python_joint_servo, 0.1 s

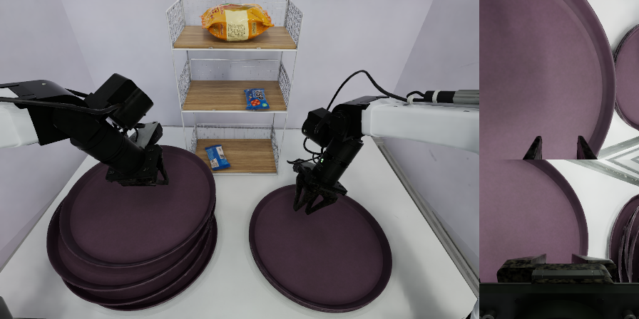R joints 31 112 91 -70 -29 24, 268 -143 132, -27 40 -88, -7 90 43, 33. L joints -37 84 74 -54 3 -34, 274 179 207, 31 -30 -90, -12 -95 27, 29. Camera -84 5 589, 75 0 -66, 1 -100 1
right.servo_j([0.544, 1.952, 1.580, -1.222, -0.499, 0.414])
right.gripper.move(0.033)
left.servo_j([-0.650, 1.458, 1.291, -0.938, 0.056, -0.589])
left.gripper.move(0.029)

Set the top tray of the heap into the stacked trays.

right.servo_j([0.602, 1.970, 1.647, -1.072, -0.528, 0.542])
right.gripper.move(0.038)
left.servo_j([-0.502, 1.398, 1.208, -0.957, 0.161, -0.539])
